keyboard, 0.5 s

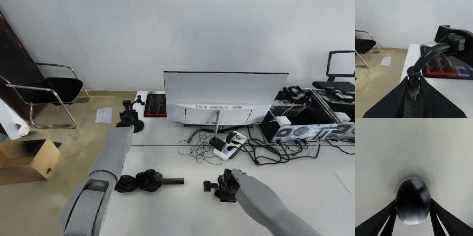R 229 789 294, 6 99 11, 7 -11 99, 58. L -281 669 745, -6 30 95, 100 0 7, 23. Base. Camera 811, 0 70 72, 100 -1 0

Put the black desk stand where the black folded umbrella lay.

R> r1 w1 z24 L> d18 r4 s34 k4 e2 x23
